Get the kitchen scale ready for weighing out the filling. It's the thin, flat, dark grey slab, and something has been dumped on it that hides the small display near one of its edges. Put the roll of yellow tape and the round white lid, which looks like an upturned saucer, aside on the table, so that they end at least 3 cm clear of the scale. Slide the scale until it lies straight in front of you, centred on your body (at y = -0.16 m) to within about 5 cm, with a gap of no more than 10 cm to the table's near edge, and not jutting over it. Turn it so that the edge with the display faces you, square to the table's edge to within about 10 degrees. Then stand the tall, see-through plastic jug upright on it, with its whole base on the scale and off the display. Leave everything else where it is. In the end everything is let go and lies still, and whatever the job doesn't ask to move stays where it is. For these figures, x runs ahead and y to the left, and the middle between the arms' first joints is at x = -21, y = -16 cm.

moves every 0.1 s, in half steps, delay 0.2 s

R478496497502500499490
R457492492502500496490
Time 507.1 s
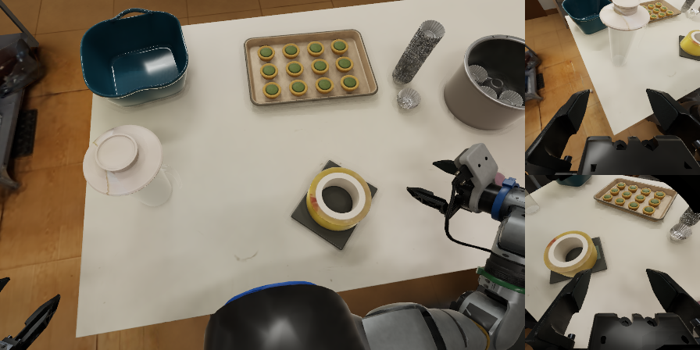C567 R579637306446560559577506564082e585623242 L416617255524558578596498472082e437609195

R420484483503492490481
R396478478504488489485e501500492
R378486464499472486489e506490501
R372496453494458482500
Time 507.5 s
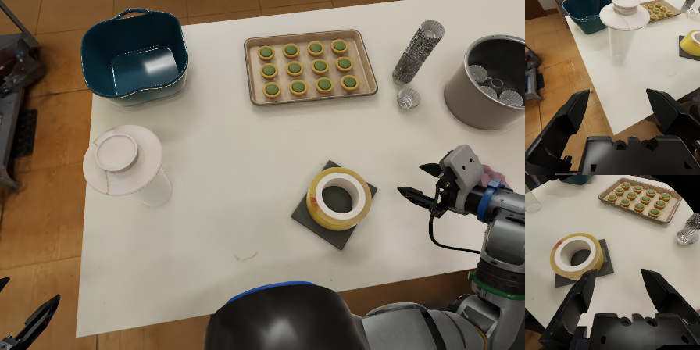C567 R568635304447562558575502566059e584624242 L416617255524558578596498472082e437609195

R385512446489444478500
R400526443486440478500
R421538444483440480500
R434542449482440483500
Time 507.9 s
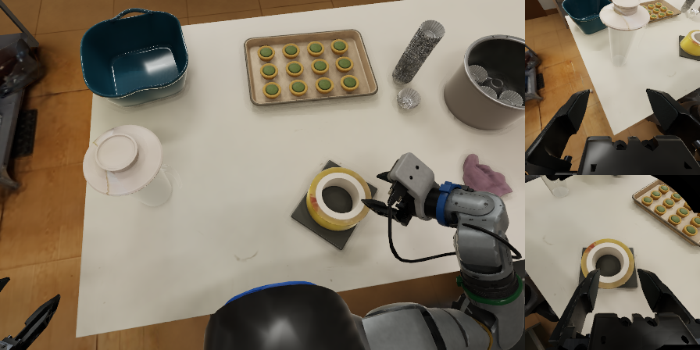C567 R548635297441571539553497585055e585621244 L416617255524558578596498472082e437609195

R453538460486452488500
R464530469490462490500e504474515
R481516484495480496500e503480508
R491506494497492500500
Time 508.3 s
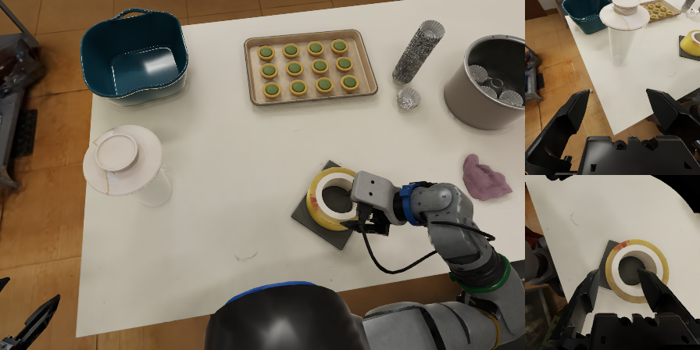C567 R539642289440579514524501597055e586617248 L416617255524558578596498472082e437609195

R496502501
hold
hold
hold
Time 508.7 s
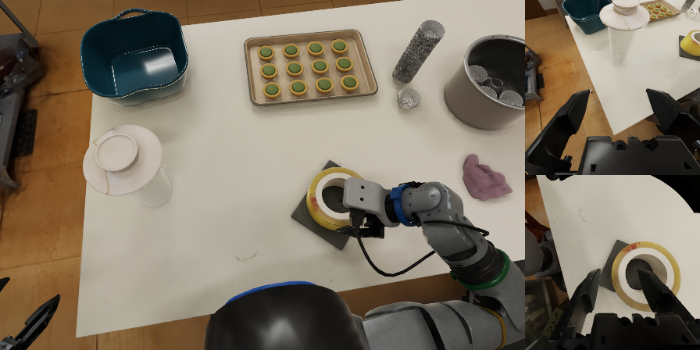C567 R538642288440579511520502598055e586615248 L416617255524558578596498472082e437609195

hold
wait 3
R490520503
R480542507
R482554506
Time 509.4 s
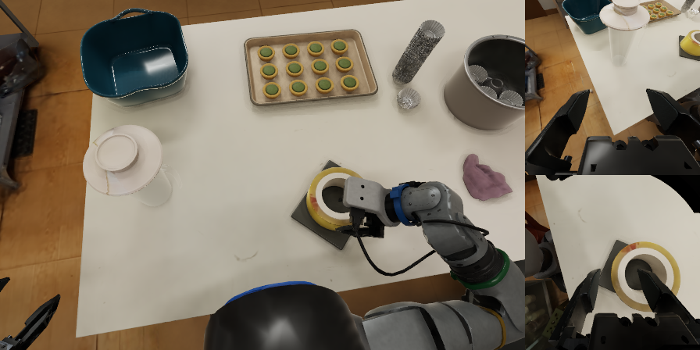C567 R537643288440579511520502598055e586616249 L416617255524558578596498472082e437609195

R491558504
R497552502
R498550501
R500530500502498499460
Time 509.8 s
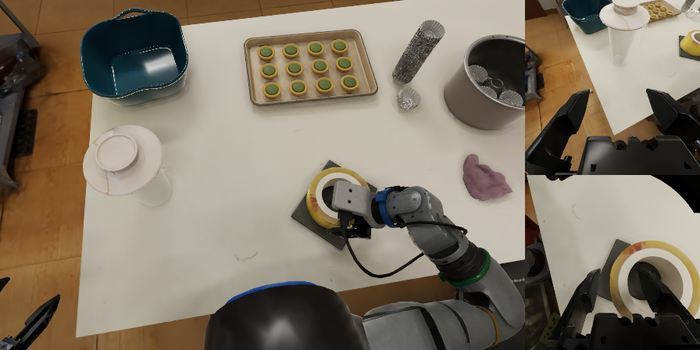C567 R535652289439579511521503598055e585620249 L416617255524558578596498472082e437609195

R502514499502498499460
R500504500502498499460
R499502496499498498469
R499502496499498498469
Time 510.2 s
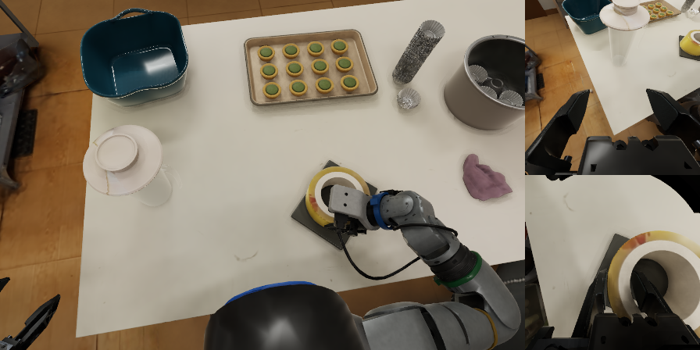C567 R535656290440579512521501598032e585621248 L416617255524558578596498472082e437609195

R499502496500498500469
R499478496
R499452496
R499426498
R498410507
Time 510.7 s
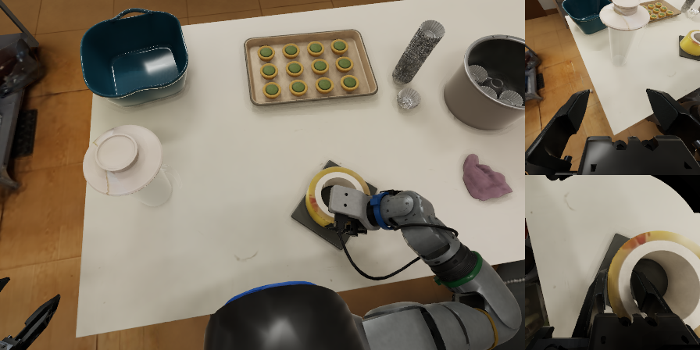C567 R535654288440580509520504598032e585620249 L416617255524558578596498472082e437609195

R498416504
R498426501
R500454503
R500476503
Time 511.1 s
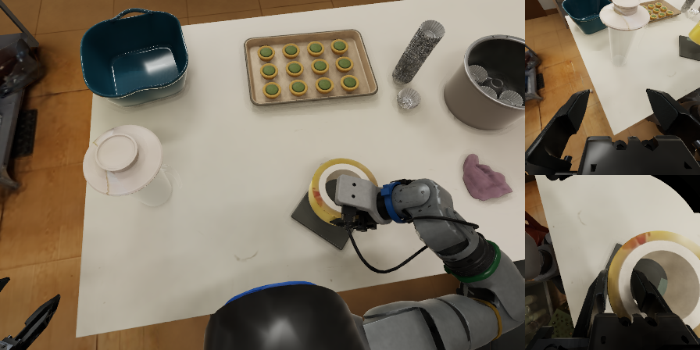C567 R535640289440579509520503598031e586615252 L416617255524558578596498472082e437609195

R498490504
R499490506
R500490507
R500492507
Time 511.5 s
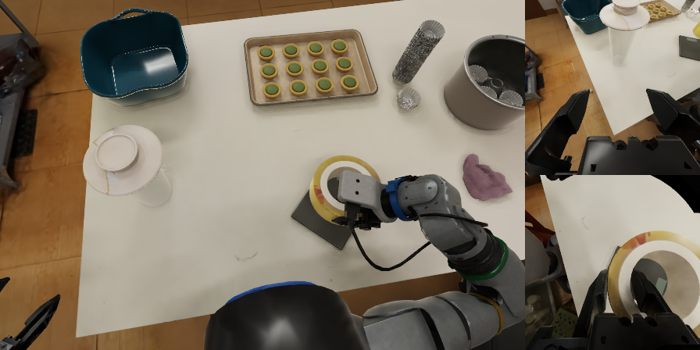C567 R535638288440579509520504598031e586613253 L416617255524558578596498472082e437609195

R499494506
R499494506
R500496503
hold
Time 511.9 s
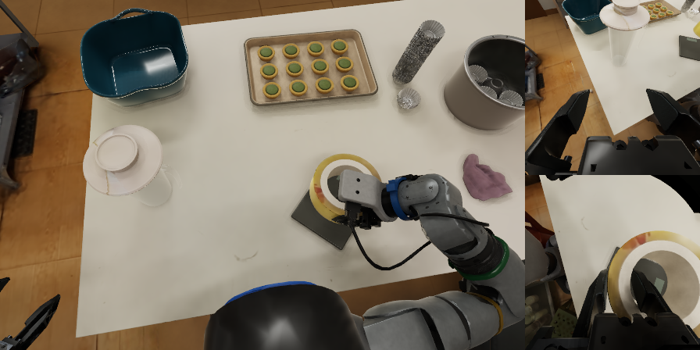C567 R535638289440579510520502598031e586613254 L416617255524558578596498472082e437609195

hold
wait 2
R517504520497514500490
R533506540497526500490
R557512570500546500490
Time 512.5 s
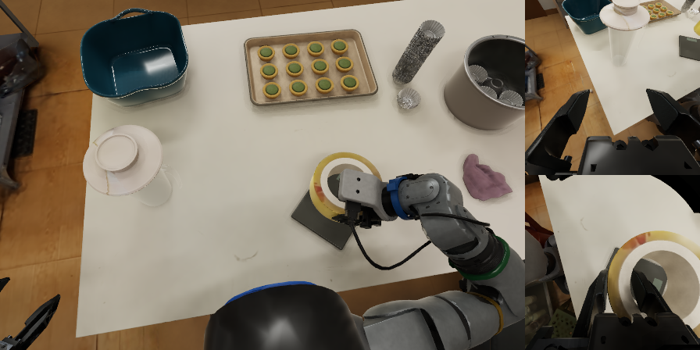C567 R535637290440579511521502598031e586613254 L416617255524558578596498472082e437609195

R572516586499556498490
R581516594499562498490
R582516596499564498490
R584518595499564498490
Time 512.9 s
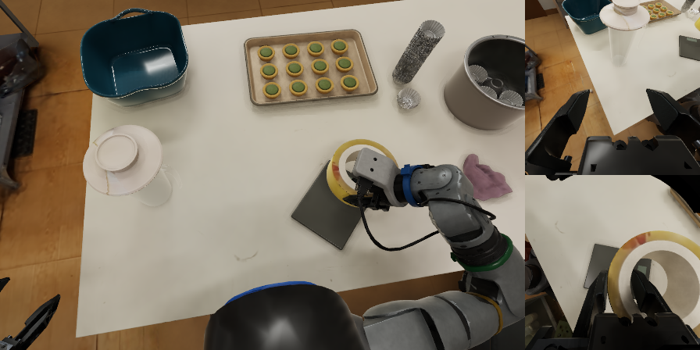C567 R545639303445579528548502588031e585614255 L416617255524558578596498472082e437609195

R584520592497564500490
R584520592496564498490
R586520591496564498490
R587522590496564495490
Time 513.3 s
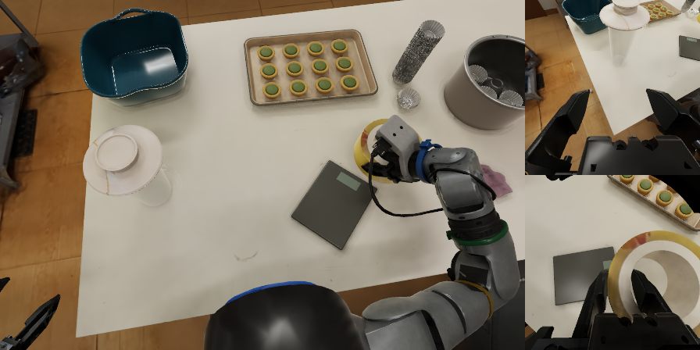C567 R558641320459578547577503563031e582615261 L416617255524558578596498472082e437609195

R589524586496564495490
R571544564496548495490
R555564544496534495490
R531568522498516494490
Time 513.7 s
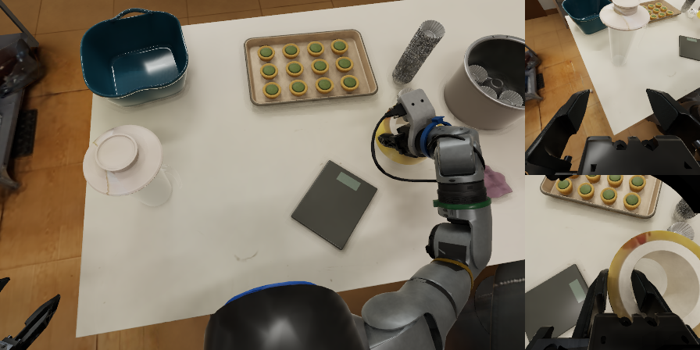C567 R571645336478579557595503531031e576616270 L416617255524558578596498472082e437609195

R515556514502506493490
R504534509505500494490
R502524509505498496490
R499510506503498498524
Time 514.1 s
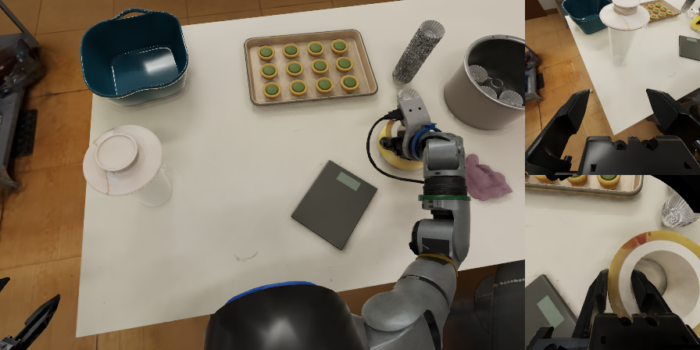C567 R575658337484581557597502523031e572620272 L416617255524558578596498472082e437609195

R497508500500498500524
R493506498497498500520
R494500499
R494500499
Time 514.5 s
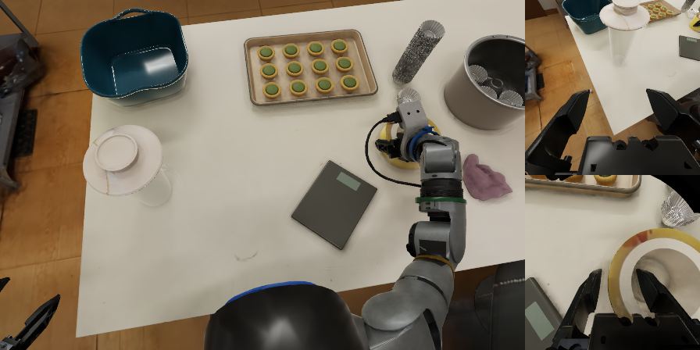C567 R576659338485580558597501523054e572621271 L416617255524558578596498472082e437609195

R494500499
R494500499
R496498501
hold
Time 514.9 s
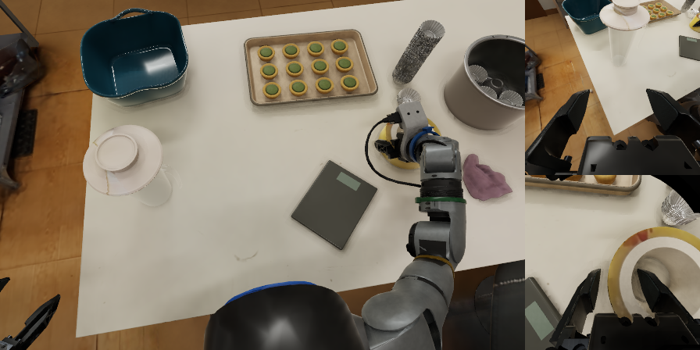C567 R575660338485580558597501523054e572621271 L416617255524558578596498472082e437609195

hold
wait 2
R500474500
R500448500
R490432497501488494500
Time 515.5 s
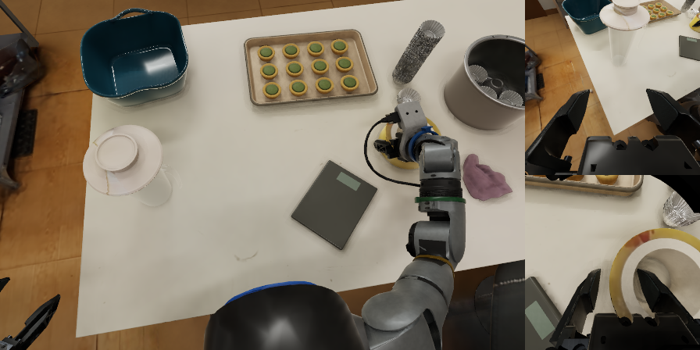C567 R575658338485580558597501524054e572619272 L416617255524558578596498472082e437609195

R481432492501478492500
R458462484501458484512
R442488479502442479512
R433504478502430476514
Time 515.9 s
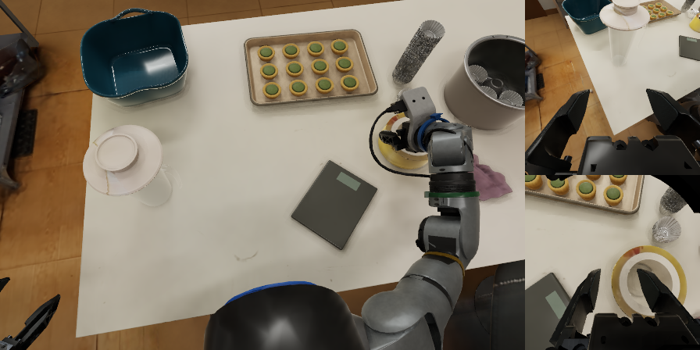C567 R573646338483580557594495535060e574615272 L416617255524558578596498472082e437609195

R433504478504428475509
R436504478500428473510
R439506476498430471506
R444510475492430469500
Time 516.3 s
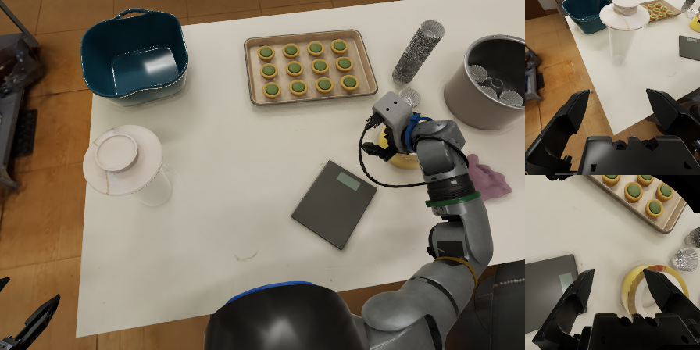C567 R561647333471583547568483571076e576613270 L416617255524558578596498472082e437609195

R447512472489432468500
R457514472485434466500
R467516470480436467500
R474516472474436469500
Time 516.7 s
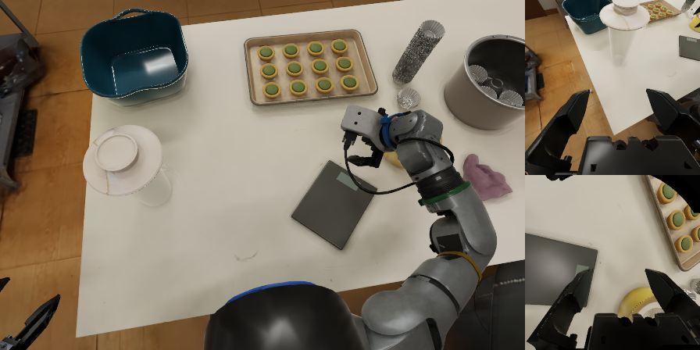C567 R550648329470591529528479594078e574610273 L416617255524558578596498472082e437609195

R478518471471438472500
R484518472471440472500
R486516471471440472500
R487514472471438472500e448464534
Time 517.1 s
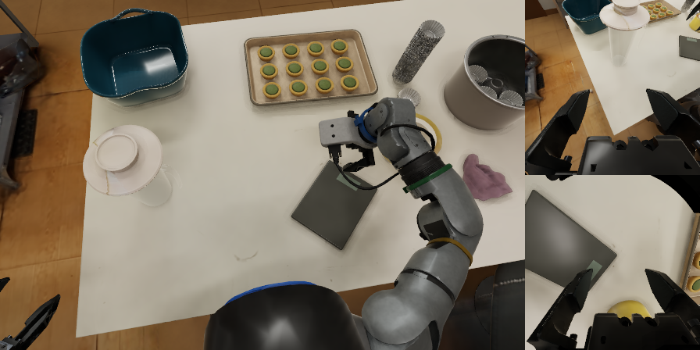C567 R544650324480598504486493599078e568606279 L416617255524558578596498472082e437609195

R486514471468438471500
R493534470472454479500
R505554474478468484500
R511554484488486494500
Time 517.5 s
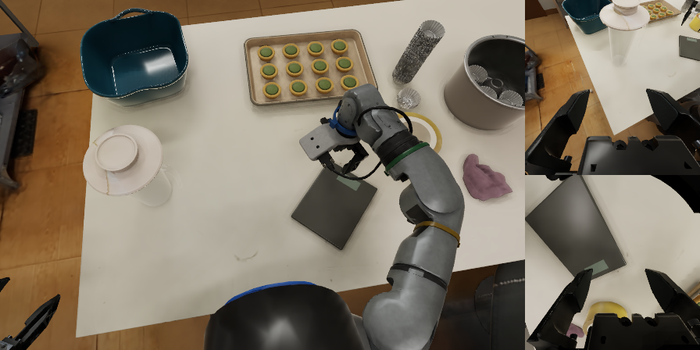C567 R540652320499599485450513585078e560603284 L416617255524558578596498472082e437609195

R506546495
R508538501e492506503
R504534502e490502503
R501520502
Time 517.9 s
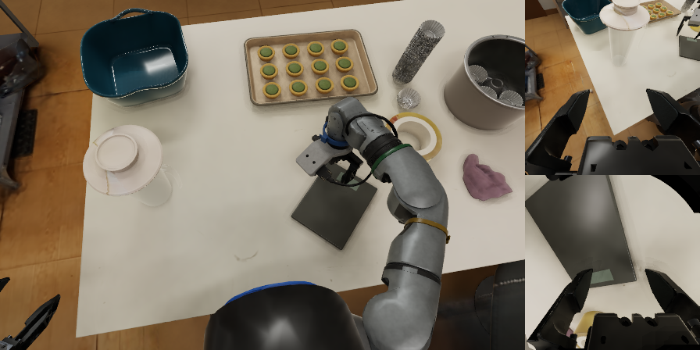C567 R541661318504598479444519580078e556605286 L416617255524558578596498472082e437609195

R500512500
R500512500
R500512500
R500512500
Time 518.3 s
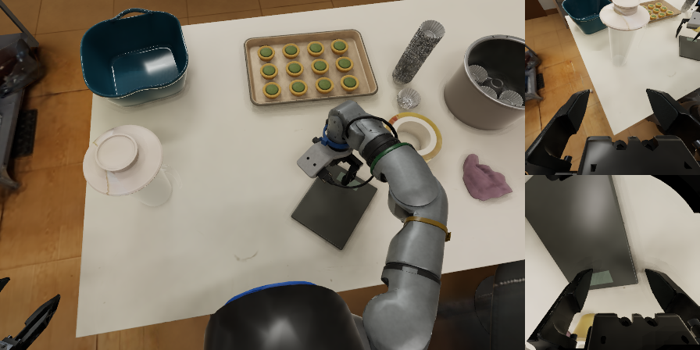C567 R541661318504598479443519580078e556604286 L416617255524558578596498472082e437609195

R499512498
R499512498
R499512498
R499512498
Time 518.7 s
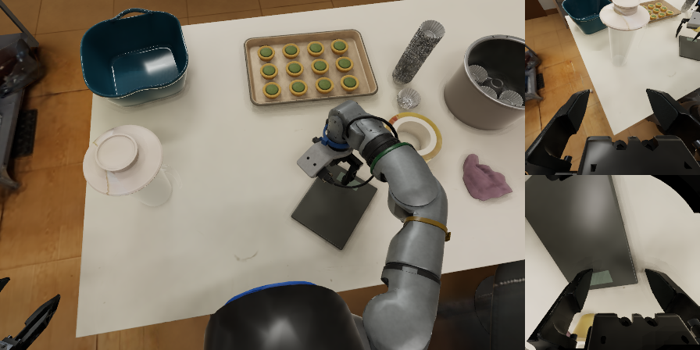C567 R541661318504598480443519580078e556604286 L416617255524558578596498472082e437609195

R499512498
R499512498
R499512498
R499512498
R501502494
R503492490
R512494483
R518498481
R520502487500508503500
R520502493498510504500
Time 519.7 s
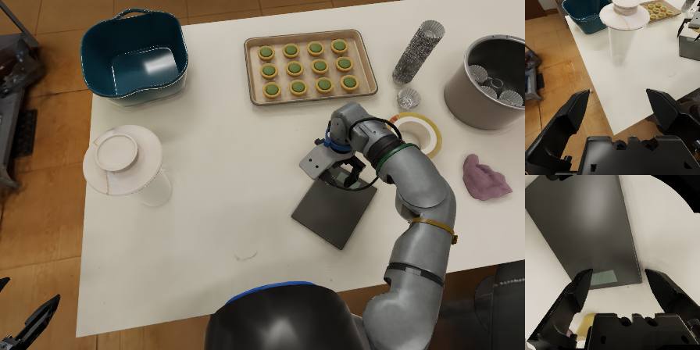C567 R544661316504598480444519580078e559603285 L416617255524558578596498472082e437609195

R532502489495516504500e518486491
R540502483496520505500e526482485
R546502475495524506500
R543504470495524506500
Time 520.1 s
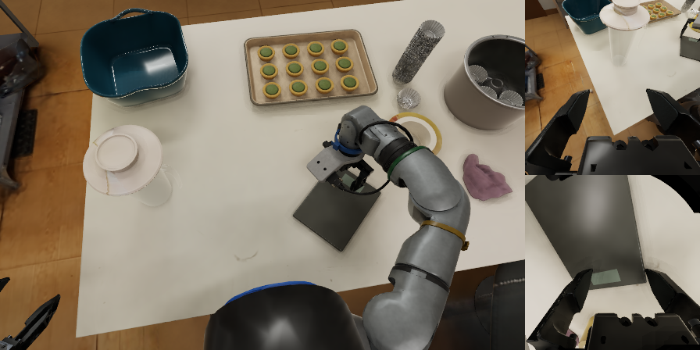C567 R549661314501598479449518584079e564601282 L416617255524558578596498472082e437609195

R540502467495526506500
R542502463495526506500
R538502461494526509500
R533502460496524508500
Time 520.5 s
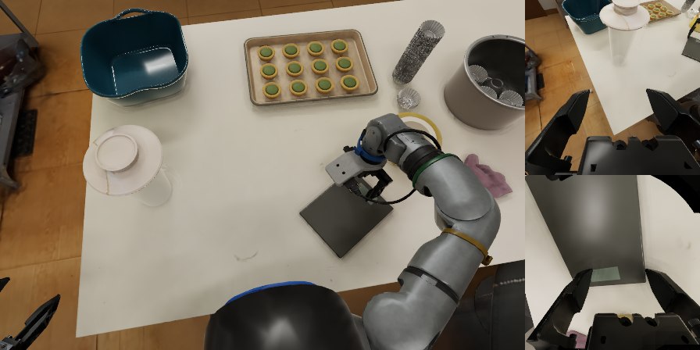C567 R557661308495597478460519590079e570598277 L416617255524558578596498472082e437609195

R530502460496524508500
R529500458497524510500
R524502459497522510500
R521502462498520507500
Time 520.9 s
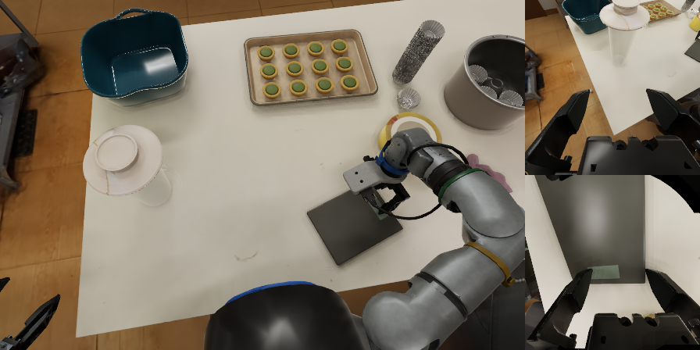C567 R563661301488597477472519594079e576595271 L416617255524558578596498472082e437609195

R513502470498516507500
R511502472496514505500
R507502482497510502500
R504502492497508502500
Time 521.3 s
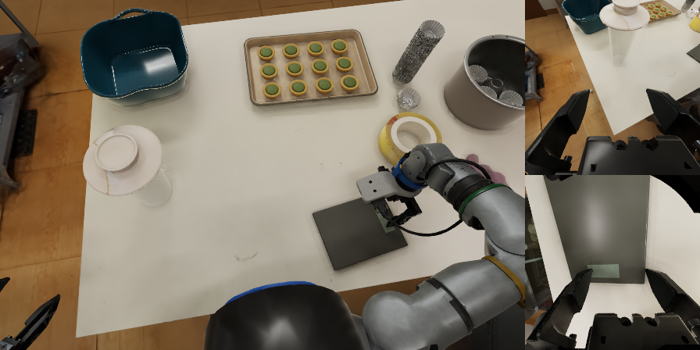C567 R566661295483596478480518596079e580593266 L416617255524558578596498472082e437609195

R503502498
R503502498
R504502499
R504502499
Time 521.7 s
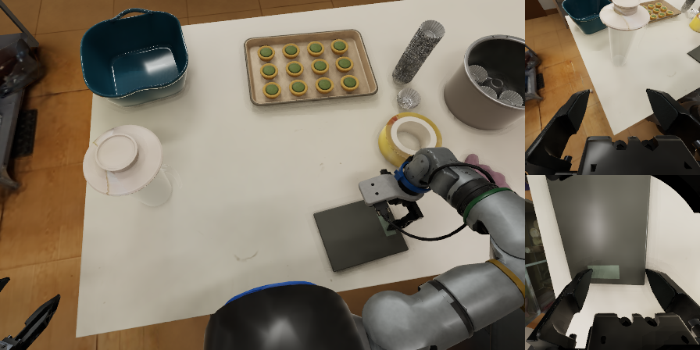C567 R566661294482596478482518597079e580593265 L416617255524558578596498472082e437609195

R504502499
hold
hold
hold
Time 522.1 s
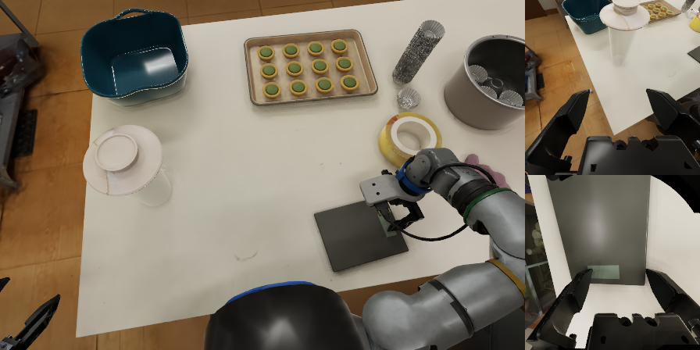C567 R567661294481596477483520597079e580593265 L416617255524558578596498472082e437609195

hold
R498480511502498499500
R496462521
R501452534505484504500
R508454541510470507500
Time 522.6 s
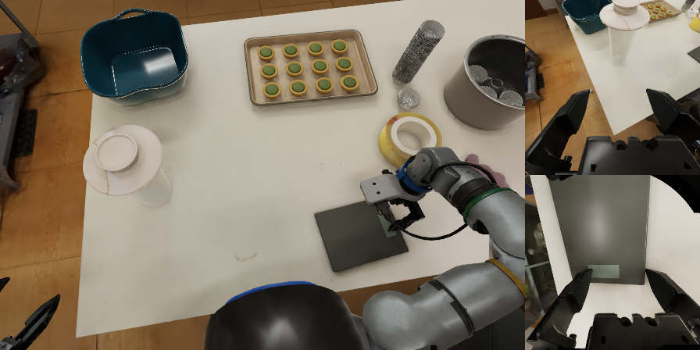C567 R566658294482595476482521596079e580593266 L416617255524558578596498472082e437609195

R514476539515450514500
R516492535519440518500
R517496510520434520500
R519488488521434522500
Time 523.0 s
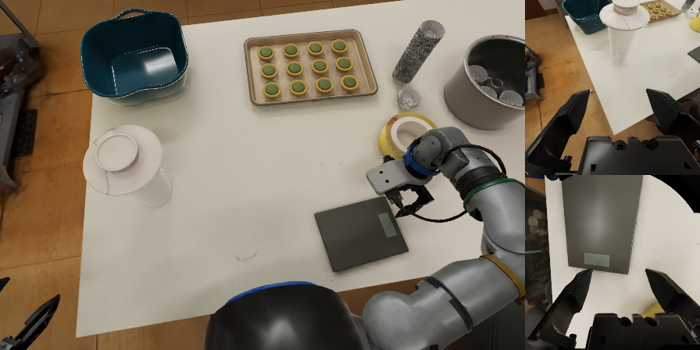C567 R568655300480595476459514590079e579594268 L416617255524558578596498472082e437609195

R515484464521432522500
R514484452521432522500
R514486435520432520500
R512490423517432520500
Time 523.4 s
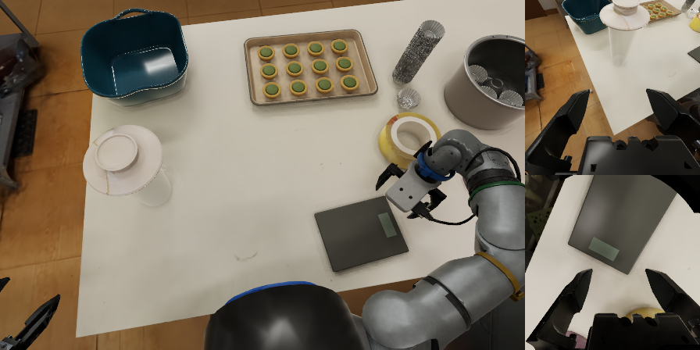C567 R572653295477595478427498568079e580596267 L416617255524558578596498472082e437609195

R504510429512444516500
R495528444508454511500
R491536472506472505500
R492534493507486502500
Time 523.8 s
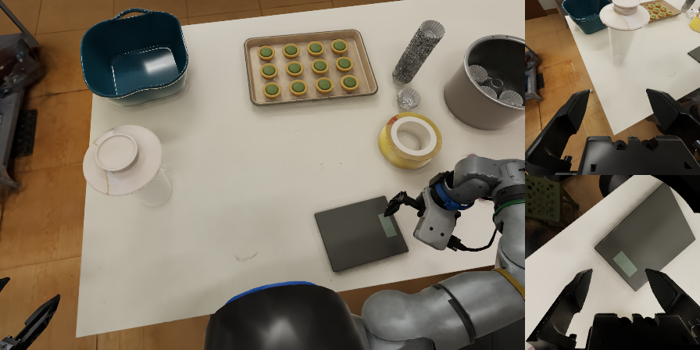C567 R573656283474594477410486541079e583594261 L416617255524558578596498472082e437609195

R495532506506496501500
R495530504
R498518501
R498506501
